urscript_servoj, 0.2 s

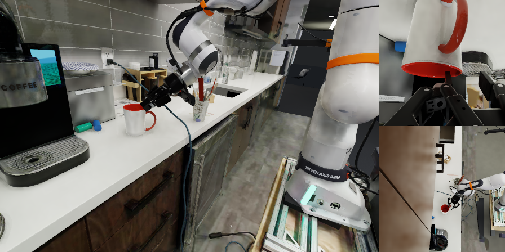R joints 2 5 1 -132 86 138 -132, 589 148 328, 41 69 -60, -88 47 -6, 41. Camera 91 629 554, 47 -78 -40, -83 -55 9
servoj([0.0408, 0.0939, 0.0168, -2.3064, 1.5095, 2.4104, -2.2985])
rq_move(138)

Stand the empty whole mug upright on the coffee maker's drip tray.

servoj([0.0553, 0.1414, 0.0310, -2.2702, 1.5421, 2.4363, -2.3196])
rq_move(139)
